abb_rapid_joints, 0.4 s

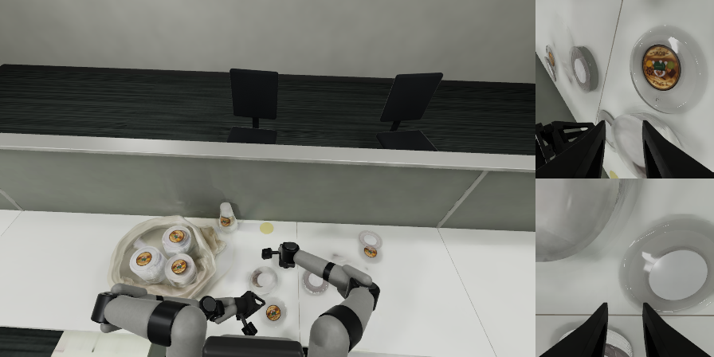R joints -48 31 -68 -95 -15 52 -63, 451 -90 66, 1 0 -100, 100 1 1, 27. L joints -49 61 -100 -123 -56 7 -4, 256 10 109, 29 -70 -65, -25 59 -76, 29. Camera -101 -22 1197, 69 3 -72, 6 -100 2
T_ROB_R: MoveAbsJ [-47.9,31.0,-68.2,-95.1,-15.4,52.5,-62.8], vmax, fine, tool0;
T_ROB_R: g_MoveTo 27.0;
T_ROB_L: MoveAbsJ [-49.3,61.5,-100.2,-123.4,-55.9,6.9,-4.3], vmax, fine, tool0;
T_ROB_L: g_MoveTo 29.3;

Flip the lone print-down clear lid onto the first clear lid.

T_ROB_R: MoveAbsJ [-42.9,27.9,-67.4,-88.1,-17.8,48.7,-60.0], vmax, fine, tool0;
T_ROB_R: g_MoveTo 26.5;
T_ROB_L: g_MoveTo 29.4;
